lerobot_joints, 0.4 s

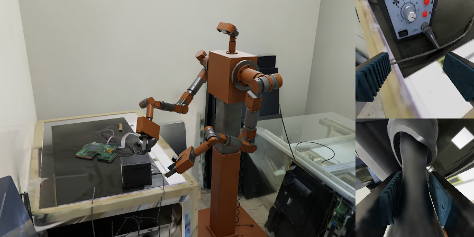R joints 139 -110 -101 -58 25 78 75, 555 114 135, 28 62 -74, -70 -40 -60, 30. L joints -82 -108 93 -125 -9 75 35, 473 258 58, 67 -37 -65, -48 -88 0, 65. Camera 945 1677 896, -32 -88 -34, -94 34 0
{"right_j1.pos": 138.9, "right_j2.pos": -109.6, "right_j3.pos": -100.7, "right_j4.pos": -57.7, "right_j5.pos": 24.7, "right_j6.pos": 78.1, "right_j7.pos": 74.5, "right_grip.pos": 34, "left_j1.pos": -81.6, "left_j2.pos": -108.1, "left_j3.pos": 92.7, "left_j4.pos": -125.2, "left_j5.pos": -8.6, "left_j6.pos": 74.9, "left_j7.pos": 34.8, "left_grip.pos": 74}

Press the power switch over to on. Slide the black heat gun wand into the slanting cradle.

{"right_j1.pos": 139.2, "right_j2.pos": -109.5, "right_j3.pos": -100.6, "right_j4.pos": -56.9, "right_j5.pos": 24.8, "right_j6.pos": 77.5, "right_j7.pos": 74.2, "right_grip.pos": 73, "left_j1.pos": -81.6, "left_j2.pos": -108.1, "left_j3.pos": 92.7, "left_j4.pos": -125.2, "left_j5.pos": -8.6, "left_j6.pos": 74.9, "left_j7.pos": 34.8, "left_grip.pos": 74}
